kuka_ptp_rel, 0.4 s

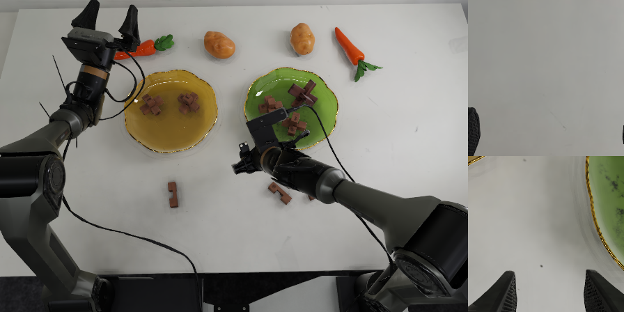R joints 44 96 -52 -29 21 44, 308 -52 93, 49 23 -84, 41 -91 -1, 41. L joints 1 116 -67 20 -64 -23, 557 243 286, 92 -28 29, -32 -94 12, 86. Camera 0 0 850, 37 -1 -93, -2 -100 0

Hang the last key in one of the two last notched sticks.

R: PTP_REL {A1 -10.26, A2 -13.43, A3 12.20, A4 15.55, A5 9.82, A6 -20.24}
R: GRIP(41.5)
L: GRIP(85.8)
